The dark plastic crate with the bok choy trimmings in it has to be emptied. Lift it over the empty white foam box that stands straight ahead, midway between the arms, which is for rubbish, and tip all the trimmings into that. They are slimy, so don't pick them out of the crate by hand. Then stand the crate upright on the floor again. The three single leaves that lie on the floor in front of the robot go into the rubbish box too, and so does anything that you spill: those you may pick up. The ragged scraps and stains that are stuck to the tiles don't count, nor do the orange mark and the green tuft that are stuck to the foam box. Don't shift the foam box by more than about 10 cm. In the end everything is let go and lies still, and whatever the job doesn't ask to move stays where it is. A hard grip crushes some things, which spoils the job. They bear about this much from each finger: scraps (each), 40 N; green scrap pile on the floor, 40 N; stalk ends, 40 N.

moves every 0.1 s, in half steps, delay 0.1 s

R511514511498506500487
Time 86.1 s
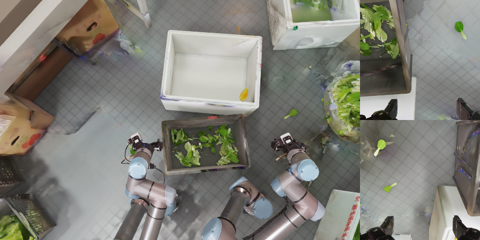C580 R609821280503588548400502503087 L437823280500588547400499501088

R524530522494512501487
R550562548488524501474
R572592570482536502474
R595618590476546504468
R610638605471554506474
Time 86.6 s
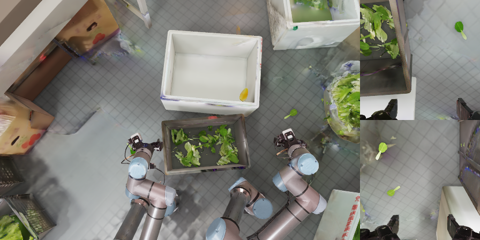C580 R616829286507590543401501514067 L437823280500588547400499501088

R619648614471558510481
R622656621469560509486
R626656623471562512494
R626658625471562514500
R624662623473560516500
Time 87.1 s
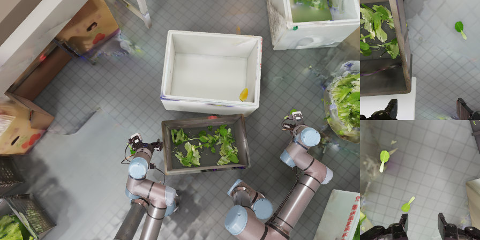C580 R634852304512596524410500543048 L437823280500588547400499501088

R624664623474560518500
R619672618476558518500
R615678614478556518500
R608686605480552518500
R602692599483548517500
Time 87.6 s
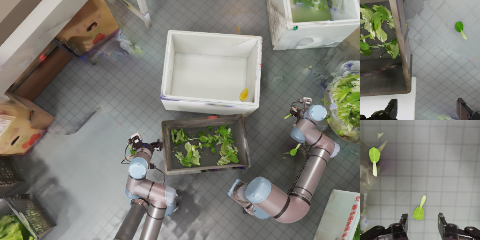C580 R650874320508599510425500566048 L437823280500588547400499501088

R591694588485542517500
R580696577487538515500
R559668557491528511500
R543642540493520507500
R526596524498512504500
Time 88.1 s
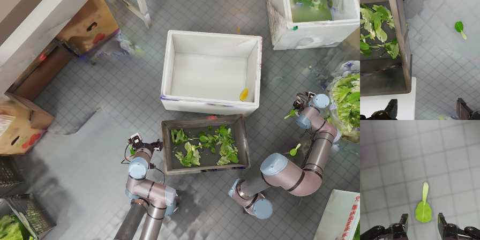C580 R663902332501600501441500581048 L437823280500588547400499501088

R515560513498506502500
R507532509
R506516504
R504508504
R502504502
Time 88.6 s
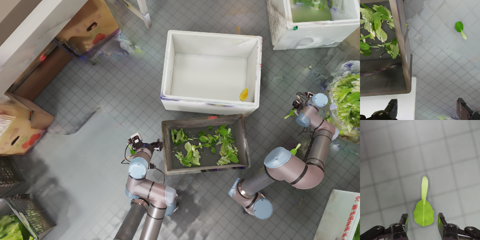C580 R665912334500600499444500583048 L437823280500588547400499501088

hold
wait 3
R485502489
R468506479
R443524461502502502500
R422538449
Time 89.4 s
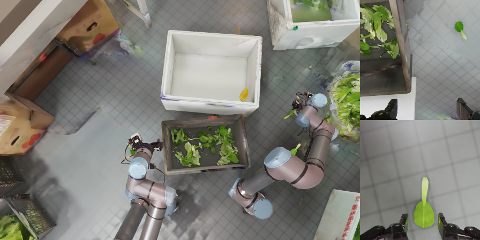C580 R664913333500600499444501583048 L437823280500588547400499501088

R431554456
R447564465
R466562479
R481558488
R489544493500500500460
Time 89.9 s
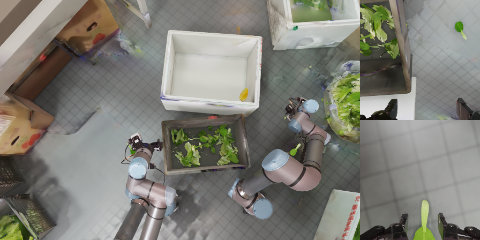C580 R656921328500600500445499583048 L437823280500588547400499501088

R492530495500500500460
R494516498500500500460
R496508498
R496504498500500500461
R496504498498500500475
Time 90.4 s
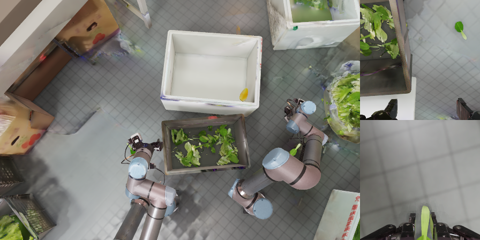C580 R655924328500600501445499583017 L437823280500588547400499501088

R496502498498500500490
R496502498498500500490
R498502498500500502490
hold
hold
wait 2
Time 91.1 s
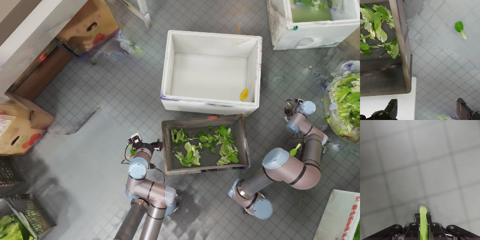C580 R655925328500600500445500583010 L437823280500588547400499501088

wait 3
R500474500
R500448502
R489394507498498498490
R481344516498496498490
R462308527496492498490
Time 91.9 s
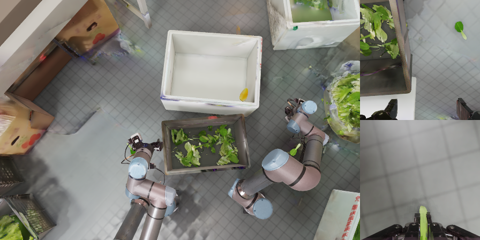C580 R654920327499600500445500583010 L437823280500588547400499501088

R445286534496490498490
R428276540494488498490
R416272545494488498490
R404274550492486495490
R395276552492486495490
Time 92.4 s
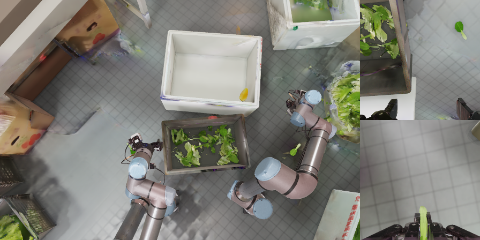C580 R646890333499600497441502580010 L437823280500588547400499501088

R385282555492486495490
R377286556492486495490
R365296559494486496490
R352306562495486494490
R336330565495488494490
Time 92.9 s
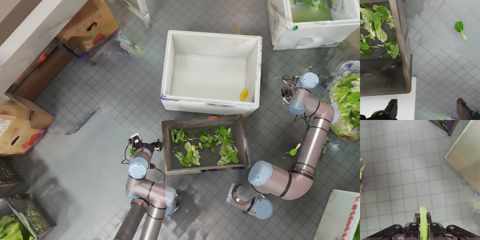C580 R628858341501600492435507576010 L437823280500588547400499501088

R322346567495488492490
R304380570497490492490
R289406571497492490490
R279444572499496490490
R271474569499498488490
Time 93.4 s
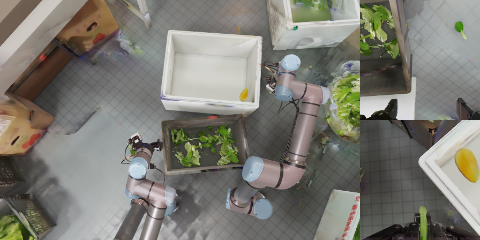C580 R598836353506599489431512571010 L437823280500588547400499501088

R272514565499500488490
R274546560501502488490
R285584550501504490490
R296614543501504492490
R312644535499506494490
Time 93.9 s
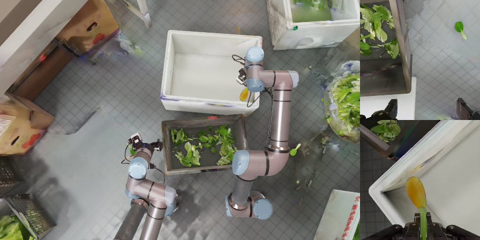C580 R565842362511599489432516572010 L437823280500588547400499501088

R327664526496508496490
R354688514492514497490
R377704506490520499490
R416720497488524503490
R447730492486528505490
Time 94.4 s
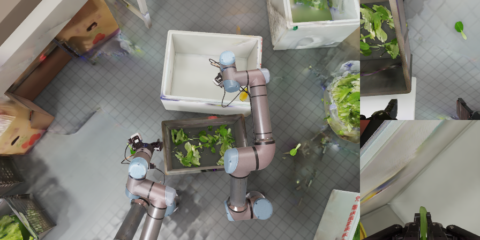C580 R543866365512598485436519575010 L437823280500588547400499501088

R473720490487524507490
R489708489490518505490
R497670492494512503490
R502636496496508502490
R502590498498504502538
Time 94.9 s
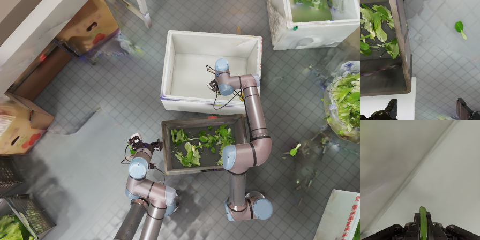C580 R539900363507597477445523580010 L437823280500588547400499501088

R502554500500502500538
R502528502500502500538
R500512502502500500538
R500506502502500500532
R500502502502500500517
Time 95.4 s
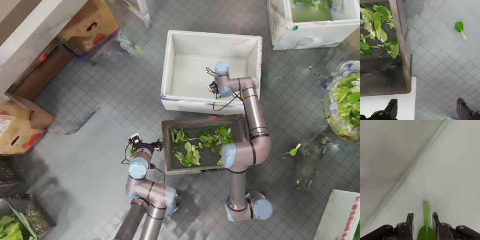C580 R539906363507597477445523580038 L437823280500588547400499501088

hold
R500496502
R500494502
R500494502
R500494500
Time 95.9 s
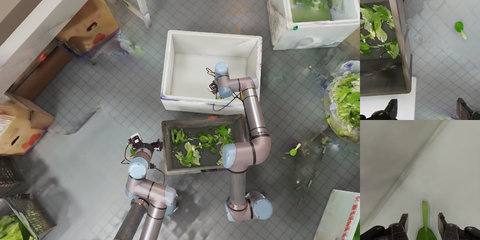C580 R539907363506597477445523581048 L437823280500588547400499501088

hold
hold
hold
hold
hold
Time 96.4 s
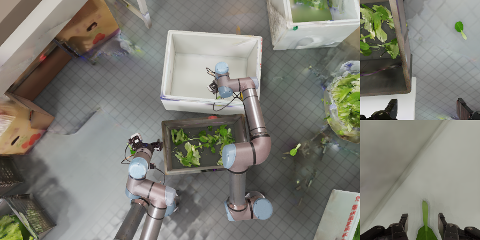C580 R539906363506597477445522581048 L437823280500588547400499501088

hold
R500476500
R500450500
R496394502502496498500
R492346501504492496500
R496306498506484495500
R501280492511478493500
R534274479513476493500
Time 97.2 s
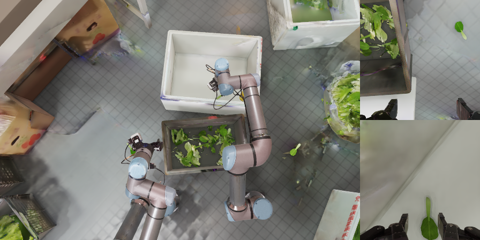C580 R538886364509597480442522579048 L437823280500588547400499501088

R563276467512476495500
R598290452512480499500
R629304443510486501500
R652328430510490503500
R669348418508492505500
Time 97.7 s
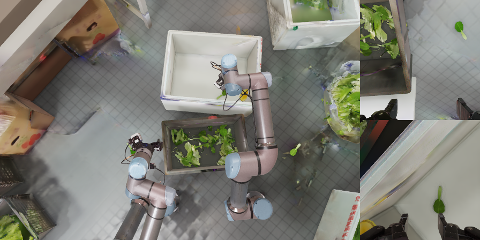C580 R549856359512598486435518574048 L437823280500588547400499501088

R685378405507494507500
R695400394507494507500
R700434384507494507500
R705460377509494509500
R703494370507494509500
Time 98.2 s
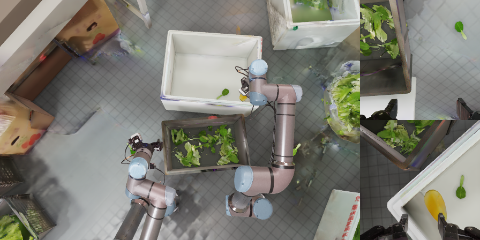C580 R580837343509599491432513572048 L437823280500588547400499501088

R702520368507494509500
R696552366507494507500
R690578367507494507500
R682604369505494506500
R673622372505494506500
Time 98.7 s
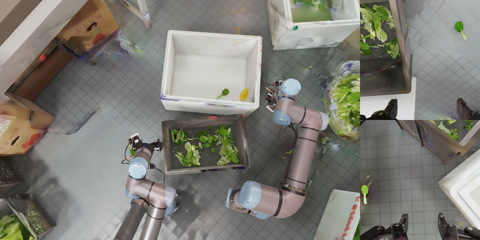C580 R607841325506600495429508571048 L437823280500588547400499501088

R665638375504494504500
R659648377504494504500
R655656378504494504500
R650662380504494504500
R646666382504494504500
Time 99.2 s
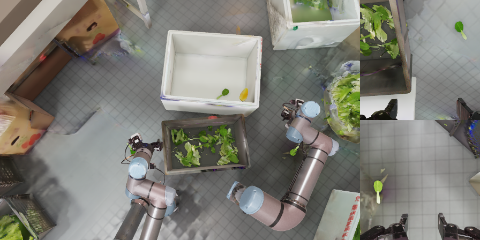C580 R633861307503600497427504568048 L437823280500588547400499501088

R644668384504496504500
R642672385504496504500
R640676387504496504500
R631680393502496504500
R625680398502496504500
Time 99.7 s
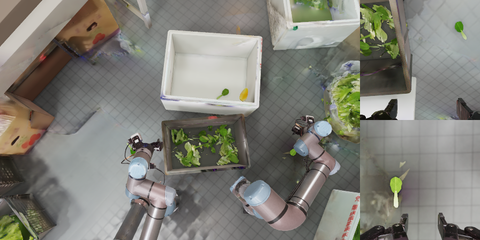C580 R655886290502600499426501567048 L437823280500588547400499501088

R597658420
R571636438
R544594459
R524560476
R511534487
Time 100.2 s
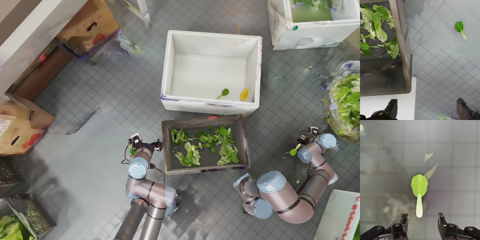C580 R669908278500600500425500566048 L437823280500588547400499501088

R504520494
R500512496
R500508498
hold
hold
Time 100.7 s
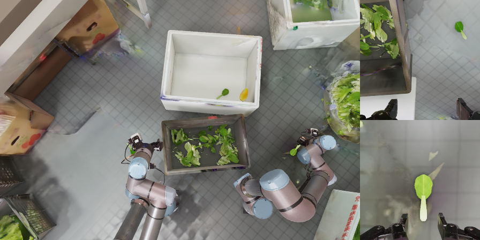C580 R670911277500600500424500566048 L437823280500588547400499501088

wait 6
R500496502
hold
hold
hold
hold
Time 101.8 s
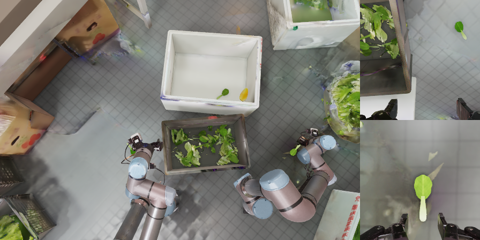C580 R670911277500600500424500566048 L437823280500588547400499501088

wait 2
R500524496
R500546494500498500500
R499570494
R499586492
R499582494
R498576496
R498554496500500502460
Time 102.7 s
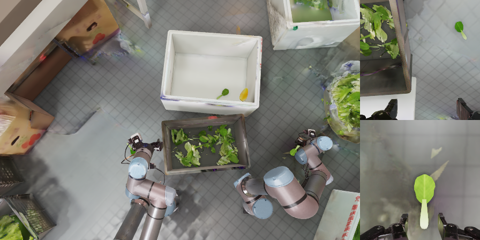C580 R670920277500600500424500565048 L437823280500588547400499501088

R498536496500500502460
R498520498500500502460
R498512498
R498508498500500500461
R498506498500500500475
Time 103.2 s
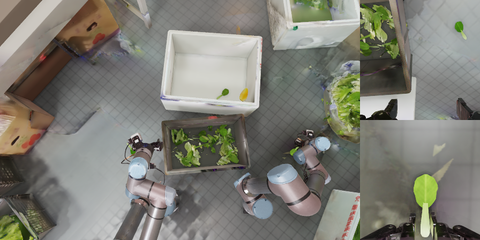C580 R670925277500600500424500565013 L437823280500588547400499501088

R498504498500500500487
R498504498500500500487
R498502498500500500487
hold
hold
